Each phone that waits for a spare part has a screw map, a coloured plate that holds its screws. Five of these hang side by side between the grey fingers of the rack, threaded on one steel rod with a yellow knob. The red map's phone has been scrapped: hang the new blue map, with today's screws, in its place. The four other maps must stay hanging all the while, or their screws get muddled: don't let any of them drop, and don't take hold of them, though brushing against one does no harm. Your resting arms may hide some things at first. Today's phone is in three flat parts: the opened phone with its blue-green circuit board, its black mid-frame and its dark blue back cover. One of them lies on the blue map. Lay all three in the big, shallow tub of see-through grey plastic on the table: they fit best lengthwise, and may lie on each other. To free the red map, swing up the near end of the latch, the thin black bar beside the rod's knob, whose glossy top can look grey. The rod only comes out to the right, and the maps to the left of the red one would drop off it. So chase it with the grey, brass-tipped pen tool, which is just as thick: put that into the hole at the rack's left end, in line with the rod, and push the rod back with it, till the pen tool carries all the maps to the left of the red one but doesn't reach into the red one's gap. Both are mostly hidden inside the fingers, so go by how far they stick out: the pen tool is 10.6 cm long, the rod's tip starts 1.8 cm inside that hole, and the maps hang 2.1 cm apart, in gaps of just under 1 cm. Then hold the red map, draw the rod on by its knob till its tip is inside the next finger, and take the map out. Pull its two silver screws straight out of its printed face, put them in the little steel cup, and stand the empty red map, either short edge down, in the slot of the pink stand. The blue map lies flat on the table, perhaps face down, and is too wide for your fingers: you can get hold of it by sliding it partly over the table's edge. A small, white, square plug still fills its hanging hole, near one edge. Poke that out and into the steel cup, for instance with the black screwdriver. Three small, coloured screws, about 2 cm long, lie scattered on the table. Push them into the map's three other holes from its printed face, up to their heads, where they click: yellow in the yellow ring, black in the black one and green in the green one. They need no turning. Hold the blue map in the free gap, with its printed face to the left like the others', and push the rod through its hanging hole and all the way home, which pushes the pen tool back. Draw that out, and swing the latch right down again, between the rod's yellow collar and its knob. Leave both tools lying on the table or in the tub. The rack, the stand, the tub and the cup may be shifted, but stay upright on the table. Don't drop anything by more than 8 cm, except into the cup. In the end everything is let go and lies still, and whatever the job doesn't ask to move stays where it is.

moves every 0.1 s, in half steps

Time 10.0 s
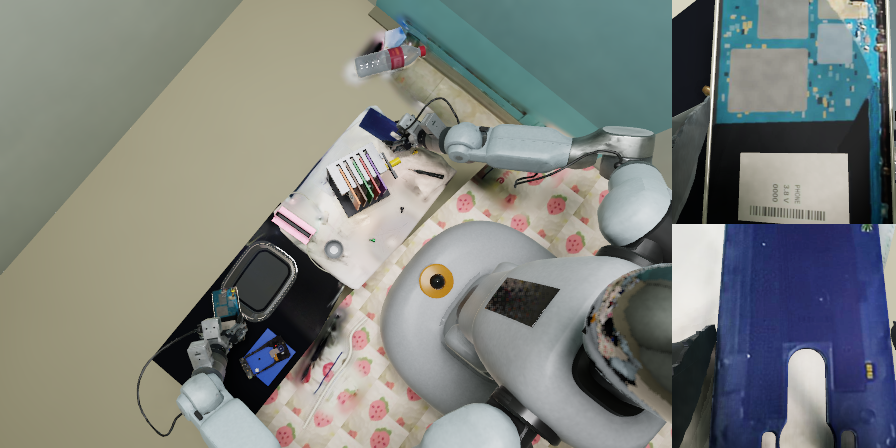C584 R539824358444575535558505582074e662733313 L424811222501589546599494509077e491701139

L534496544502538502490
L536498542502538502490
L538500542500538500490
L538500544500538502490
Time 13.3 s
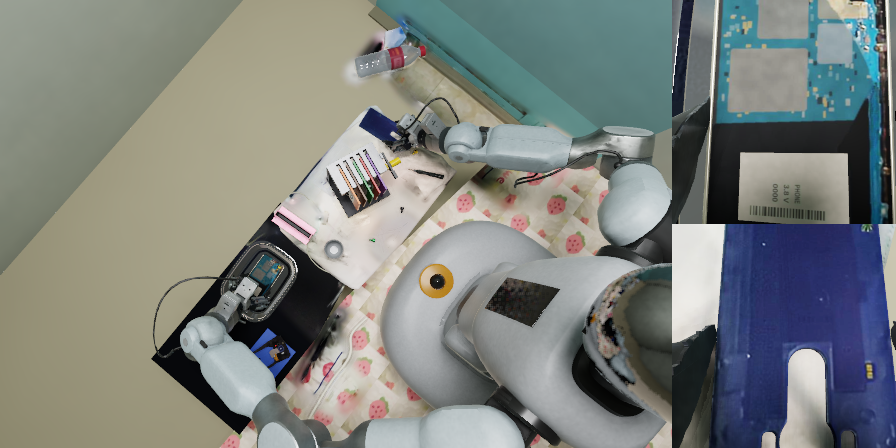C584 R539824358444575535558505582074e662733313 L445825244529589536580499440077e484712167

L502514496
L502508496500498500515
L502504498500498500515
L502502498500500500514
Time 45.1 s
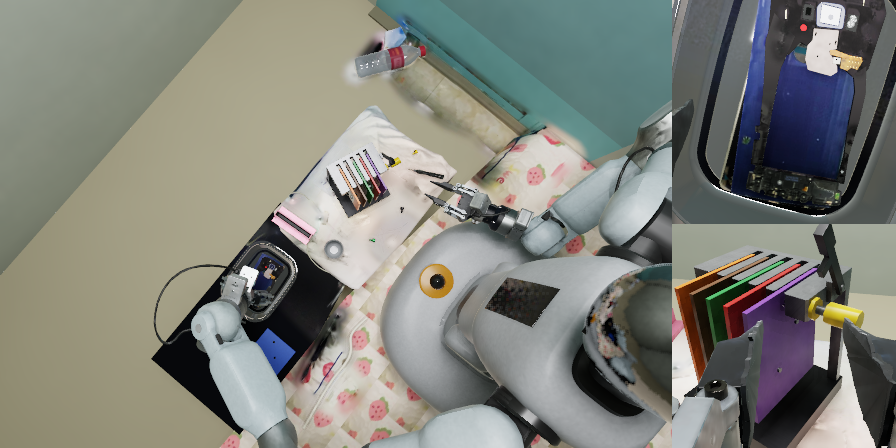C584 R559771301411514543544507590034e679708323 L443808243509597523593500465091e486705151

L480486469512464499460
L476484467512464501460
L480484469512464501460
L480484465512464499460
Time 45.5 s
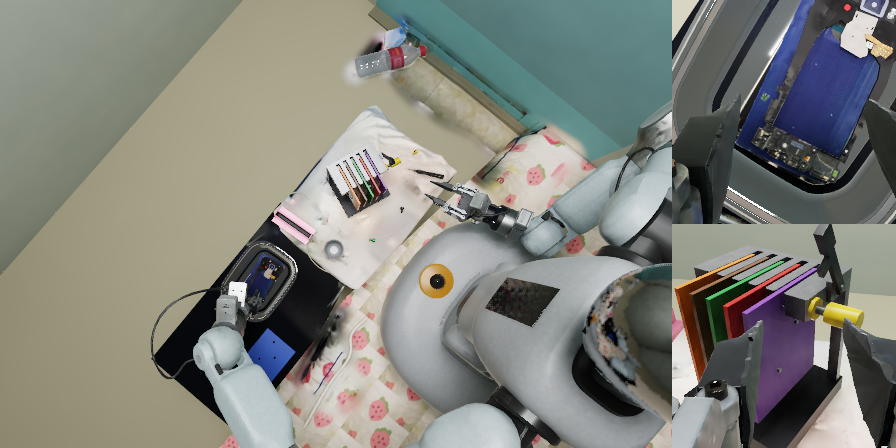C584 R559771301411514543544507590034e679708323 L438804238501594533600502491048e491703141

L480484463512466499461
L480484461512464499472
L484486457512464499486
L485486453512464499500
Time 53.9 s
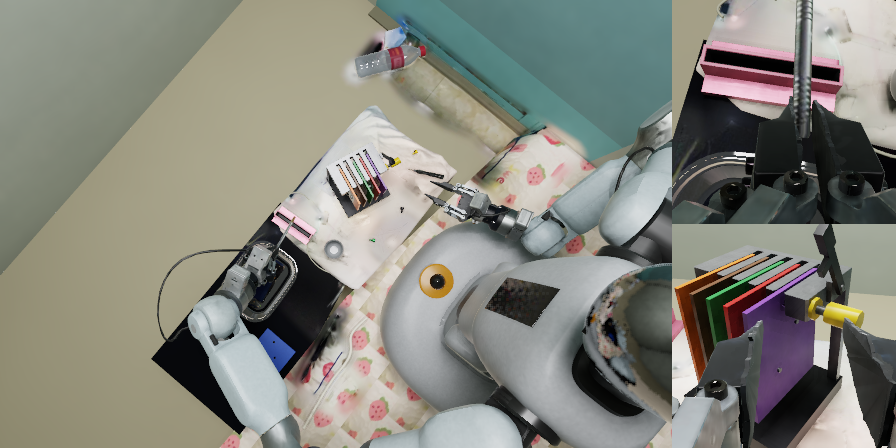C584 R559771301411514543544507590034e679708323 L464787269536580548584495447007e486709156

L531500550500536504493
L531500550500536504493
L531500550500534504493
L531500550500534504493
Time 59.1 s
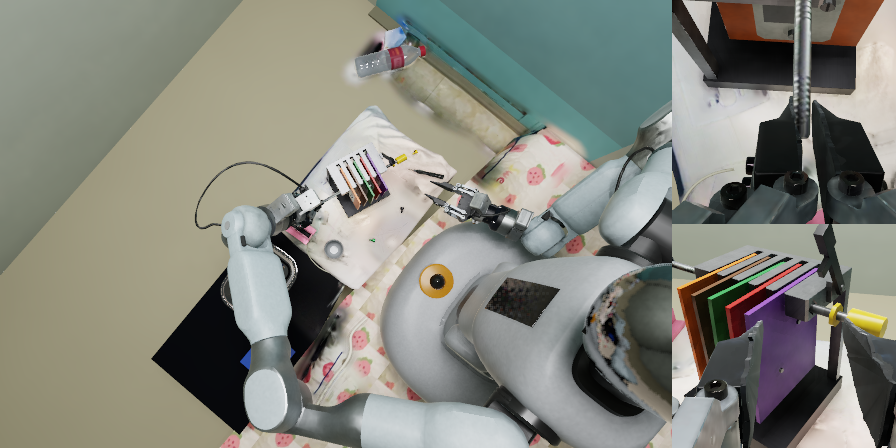C584 R559771301411514543544507590034e679708323 L494787297549583526548499412007e476698191

L523498513
L523498513
L523498513
L523498513
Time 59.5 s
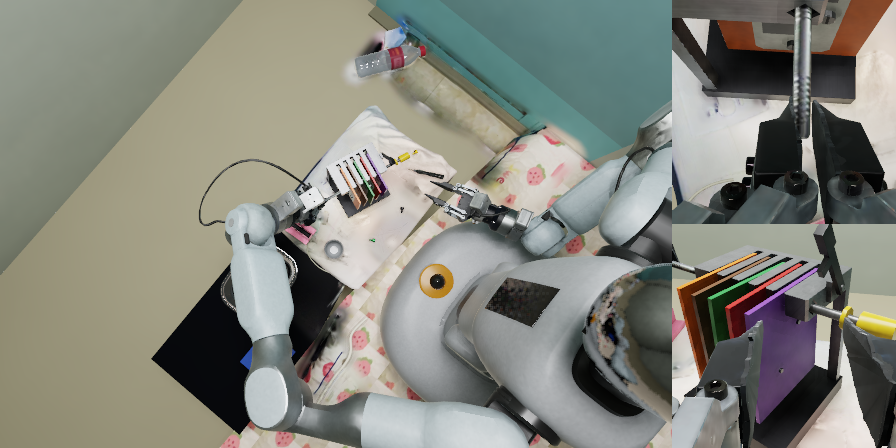C584 R559771301411514543544507590034e679708323 L496787298549583526548499412007e476699192

L523498513
L523498513
L521498511
L523498513
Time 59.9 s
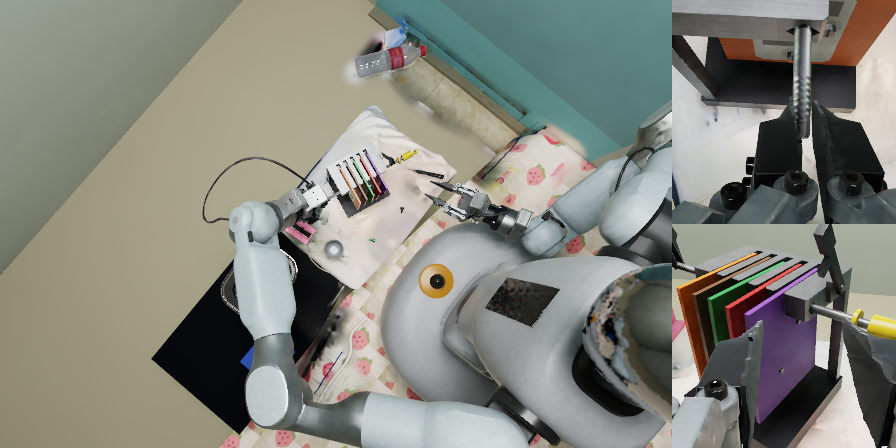C584 R559771301411514543544507590034e679708323 L498787299549583526548499412007e476699193

L523498513
L523498513
L523498511
L521500511
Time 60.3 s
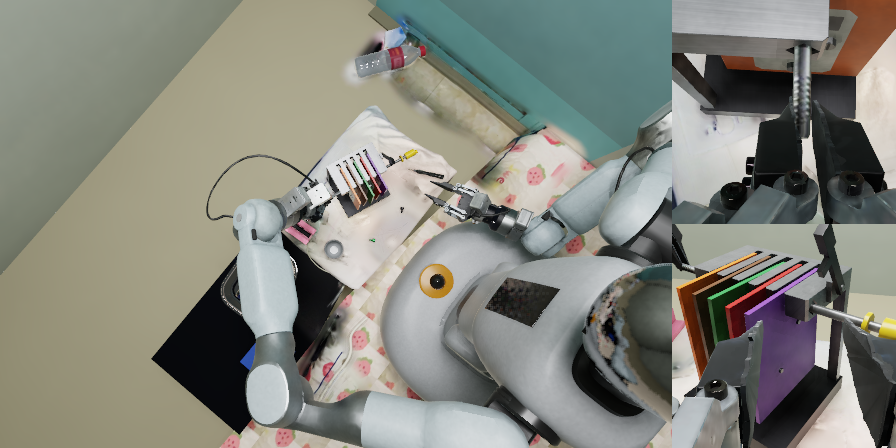C584 R559771301411514543544507590034e679708323 L500787300549583526548499412007e476699193

L523500513
L525498513
L521498511
L516498507
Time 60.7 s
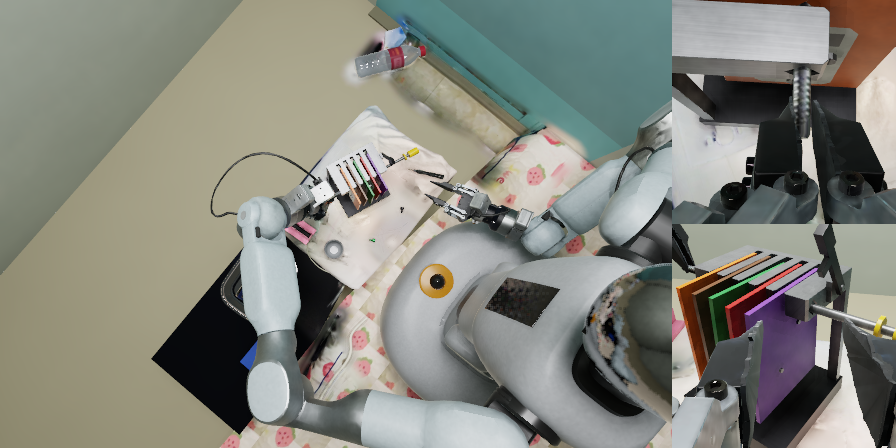C584 R559771301411514543544507590034e679708323 L502787302549583526548499412007e476699194

L512498507
L510498505
L510498505
L510498505
L510498505
L510498503
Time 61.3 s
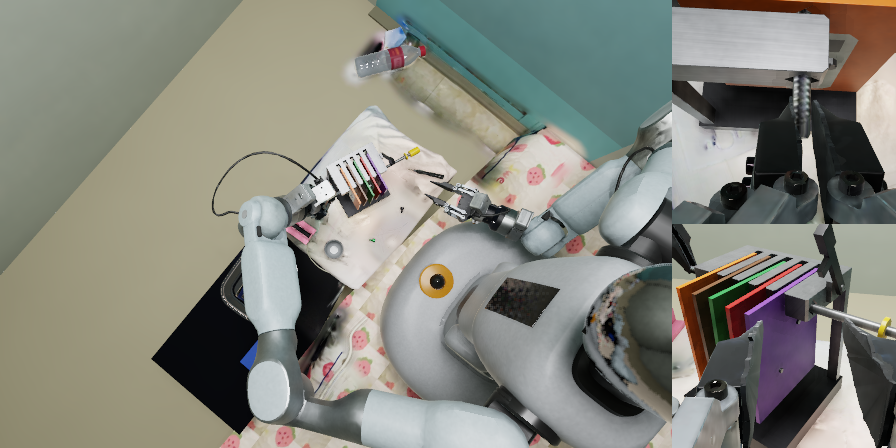C584 R559771301411514543544507590034e679708323 L503787302549583526548499412007e477700194

L508498504
L504498502
L504498502
L504498502
L504498502
L504498502
L504498502
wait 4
R501500510502494496500 L502498500500500498514
R499498518502486494500 L502498500500500498508
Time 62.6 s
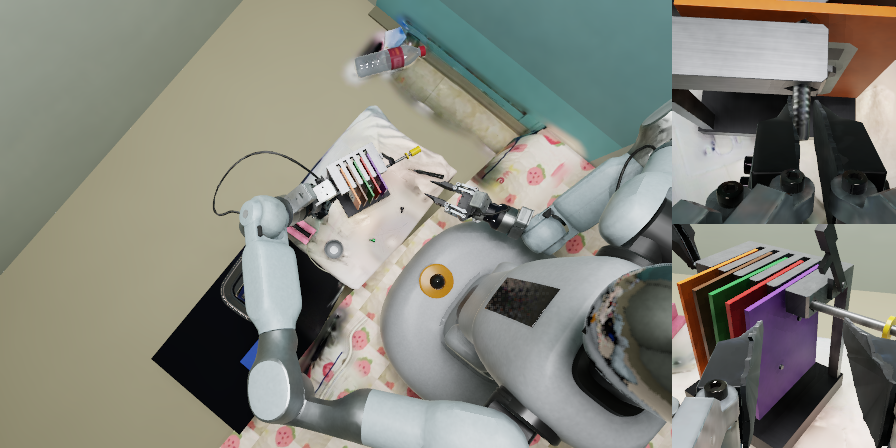C584 R559771302410516540541506591034e679705325 L504786302550582526548499412011e477700194

R497494524502482492500 L500500500500500500506
R497492522502482492500 L494506498
R497490522502482494500 L488484495
R497492522502482494500 L479462489
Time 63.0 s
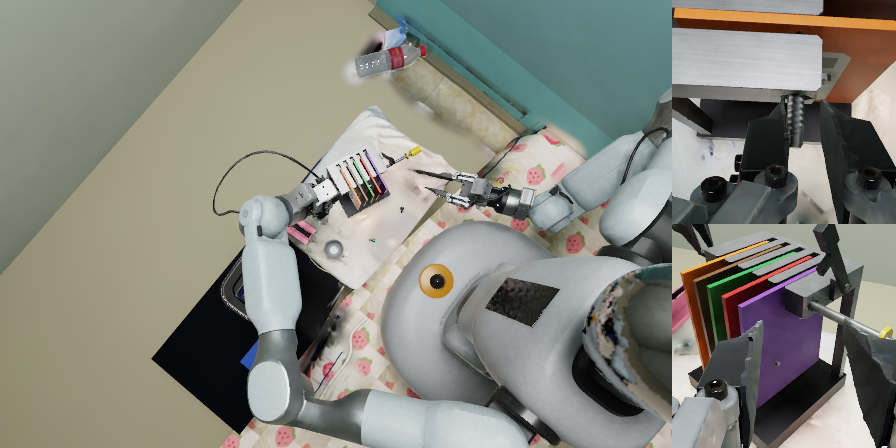C584 R560771306406521528529503596034e679693331 L505784302551582526547499412014e476699193

R497494524502482492500 L476446493498488502500
R497492524502484494500 L474450497494474504500
R497492524502484494500 L486462501492466504500
R497496524502482492500 L496468506494464504500
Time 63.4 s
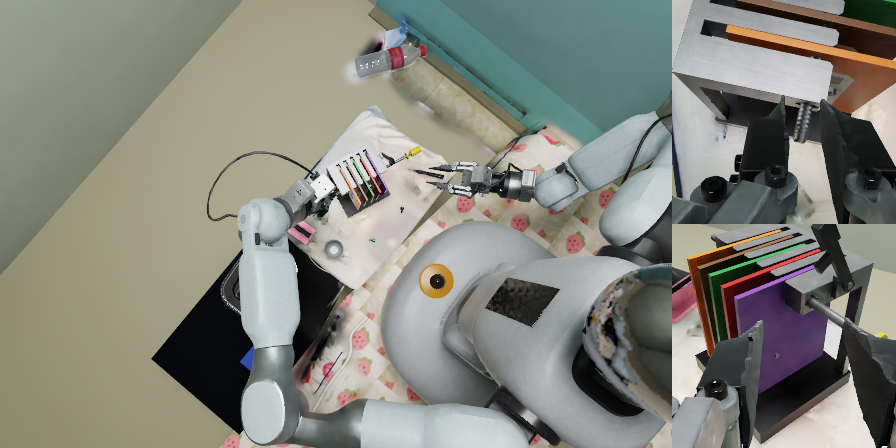C584 R560770310405527515517502599034e678682335 L502774304545583533563497423014e475696187

R498496528504482492500 L500476506494464504500
R498498530504482494500 L502480506492464504500
R498504528504484492500 L504484504492464504500
R498504530504484492500 L506486504494464504500
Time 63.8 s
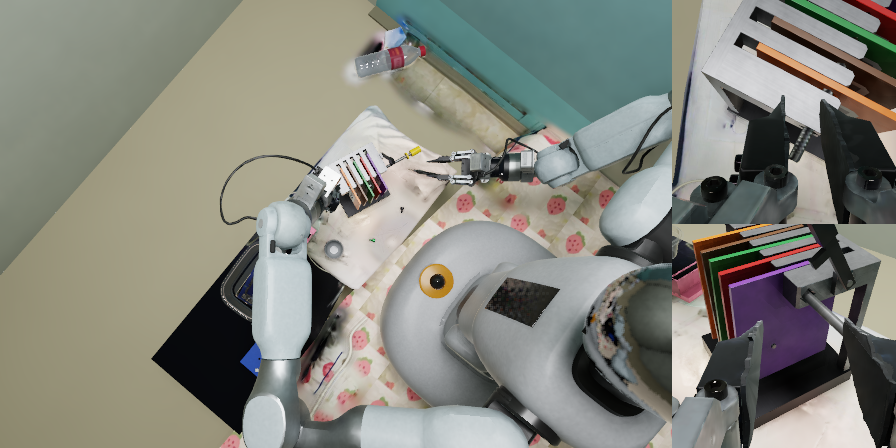C584 R560770314405532503504501600034e678674336 L504769308534585540582494443014e475694183

R498504528504482492500 L508492500494464504500
R498506532504482492500 L500498492490466509500e475376519
R498508532504484492500 L501504490490464509500e487408521
R498508532504484492500 L508506492492464508500
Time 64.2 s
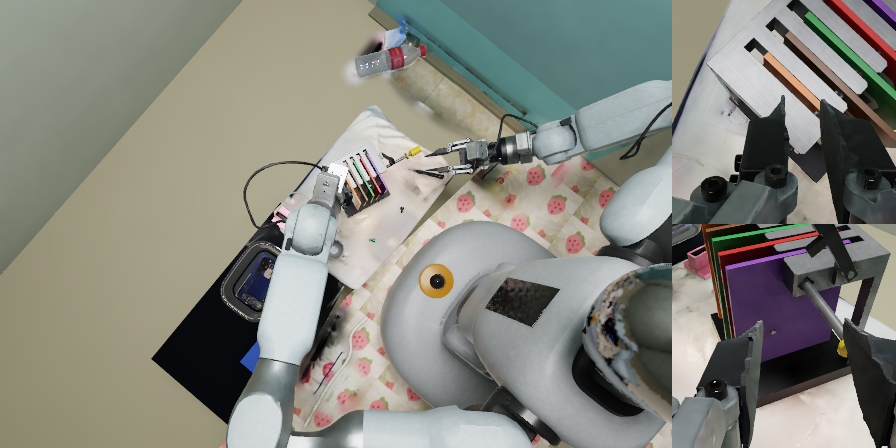C584 R560772318408538491491501600034e678670336 L506767310520587544595494468014e471677186

R499506526502488494500 L512506491494474504500
R499504526504492496500 L510506491496482504500e499480514
R501506518502492496500 L500506494496482504500e499476516
R499506518502492496500 L502506494496482504500
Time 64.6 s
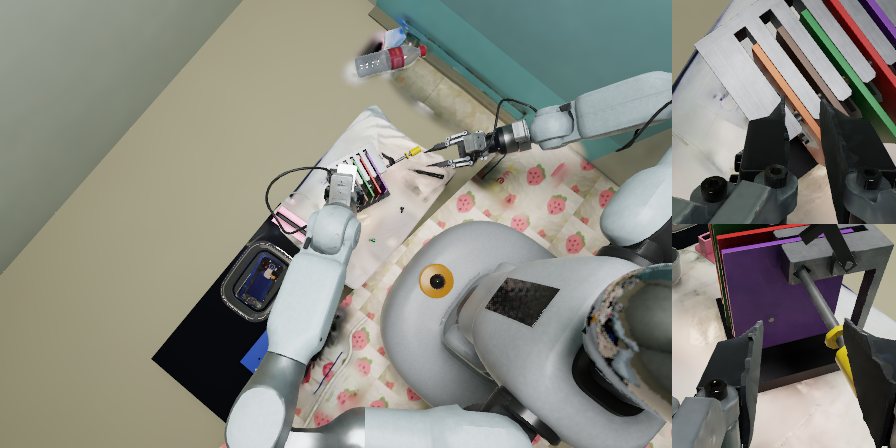C584 R560773321410541484483501599034e678669336 L509767309512589544598495483014e471673190

R499508524502488494500 L506506496496474504500
R499510526502484492500 L518508497496466504500e502496534
R498512532504484492500 L530512494496464504500e505490548
R498514532504486492500 L528514490496464506500
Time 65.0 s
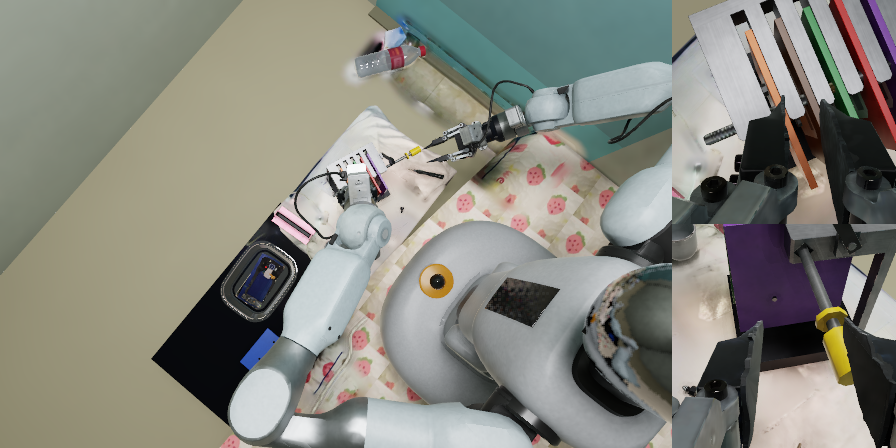C584 R561775325415547474472502596034e678671336 L514769309499590543600497508014e472674197

R500514532501486490500 L531516486496464504500
R500514530501484490500 L543520486496464502500
R498512530502486494500 L549524485498470502500
R497510526502490496500 L549526483500478502500
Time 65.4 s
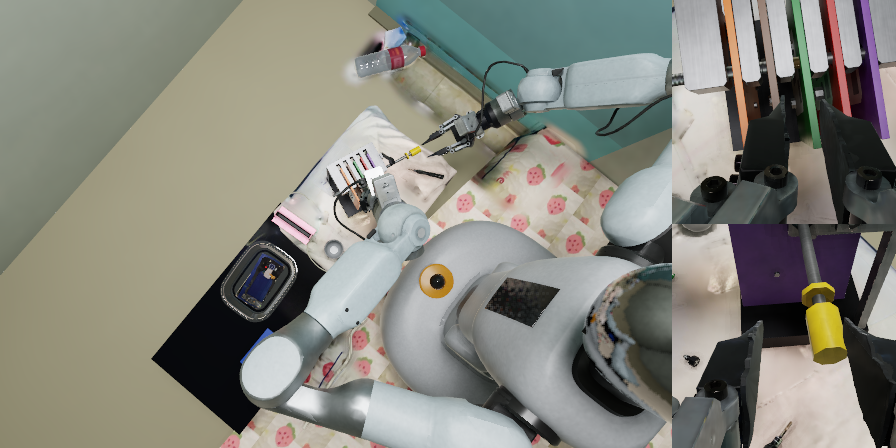C584 R561778329422552465462504592034e677674337 L523772307488591541595498532014e474681208

R499510520502492496500 L539524482500482500500
R499506516502494496500 L529520486500486500500
R499506514502496496500 L518520493500490502500
R499506514502496496500 L510522497500492502500
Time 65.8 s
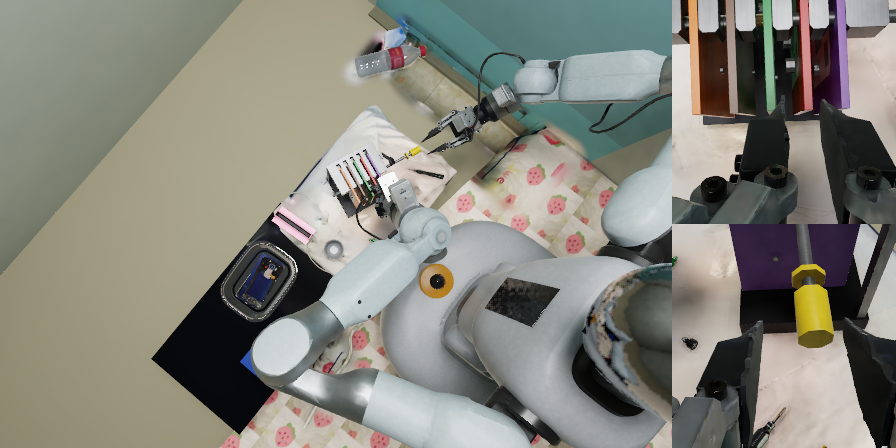C584 R562779331425555462458504590034e676677337 L530776305485591540592497540014e477687214

R499504510500494498500 L502524498498494502500
R499502510 L496520500498494502500e507500518
R499504512502498498500 L494518500500494502500e505496516
R498504508502496498500 L492516500500496504500
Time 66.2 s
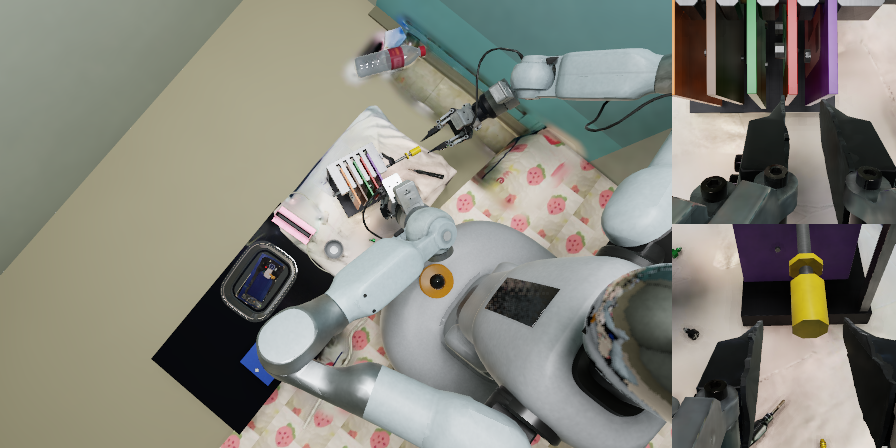C584 R562780332427556460455505589034e676679337 L532779305485591539590497543014e479688217

R496502508 L492516502500496504500
R499502510500498498500 L494516502500494504500
R500502508 L490512499
R496500506 L488508499
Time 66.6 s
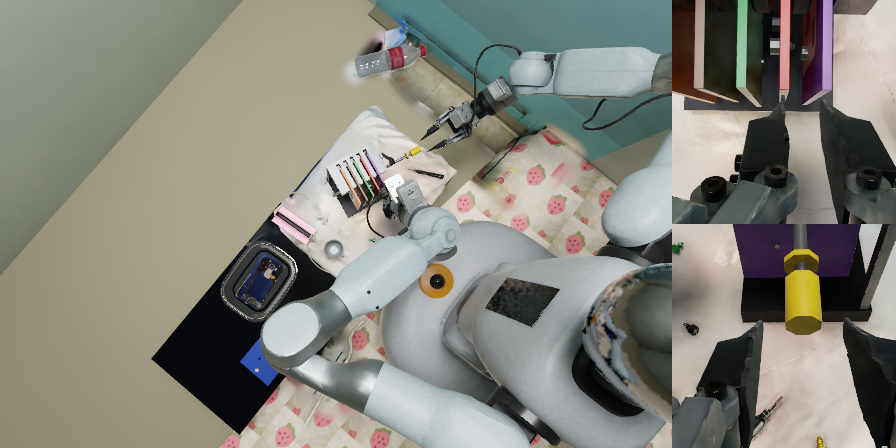C584 R562781333428556459454506588034e675680338 L533781305483591538590498544014e480689219

L486504501
L486504501
L486506501
L486506501
L486504499
L486504499
L488504501
L488504501
L486504499
L486504499
L486504499
L486504499
L486504501
L490504501
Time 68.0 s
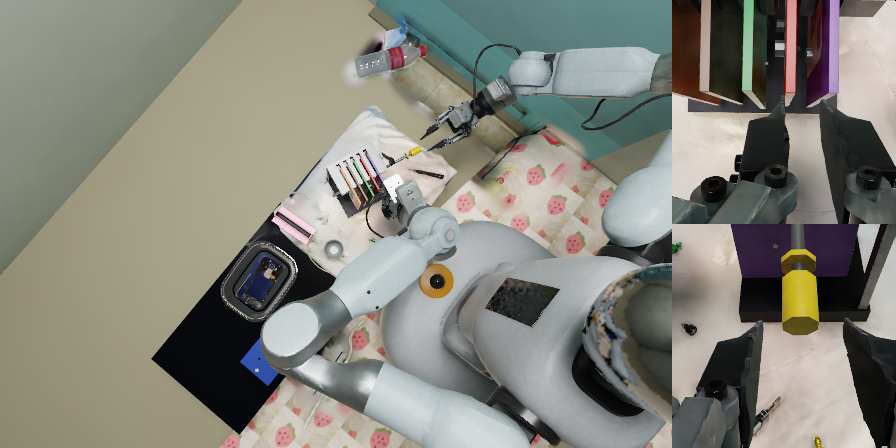C584 R562781334428556459454506588034e675680338 L532781305482591538589498545014e480689219

L492502500
L494502500
L494502500
L494502500
L494502500
L494502500
L496502500
hold
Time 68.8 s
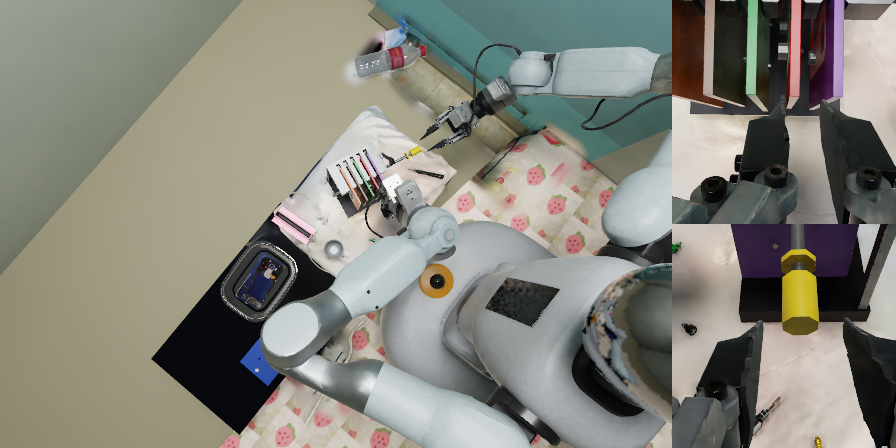C584 R562781334428556459454506588034e675681338 L532781305482591538589499545014e480690219

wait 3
R492506494 L494514506
R483512491 L491526511
R481514489 L491530511
R486512493 L495524510
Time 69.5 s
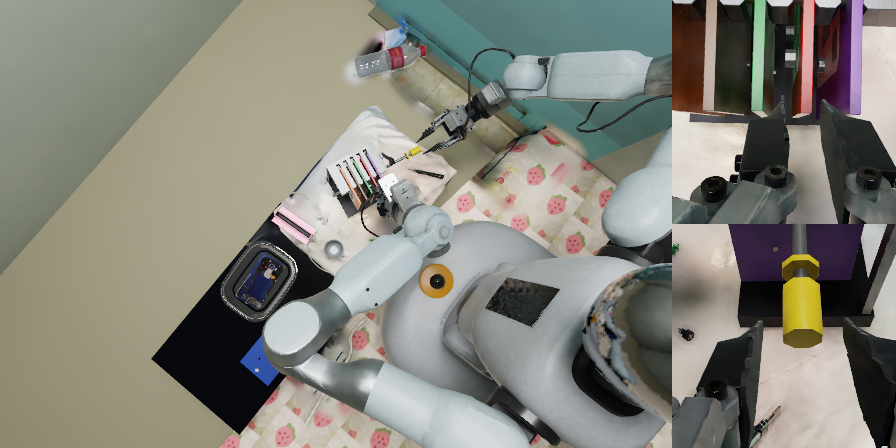C584 R559783332429556459453506588034e674683338 L530786307481590538589499546014e480691219

R490510495 L497520510
R492508494 L498516508
R492506494 L500514506
R492506494 L500514506
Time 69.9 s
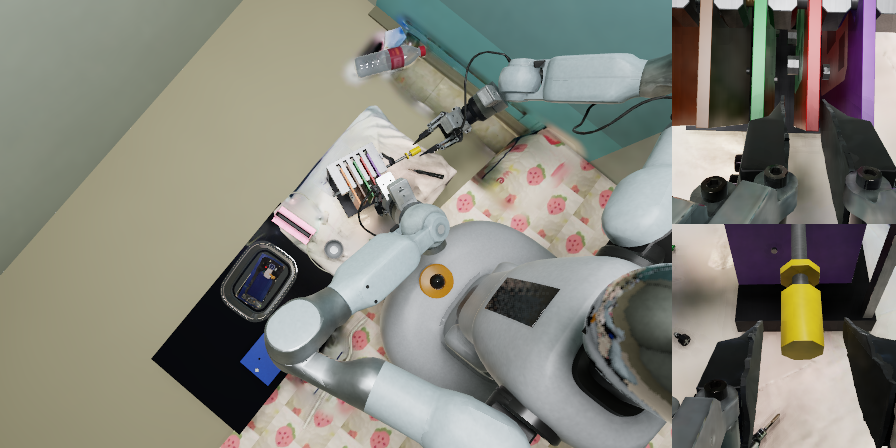C584 R557784331428556459453505588034e673685338 L528789308481590538589499546014e481693219

R494508494 L500514506
R496506494 L500510506
R498504496 L502504504e500510492
L502502502e500510492
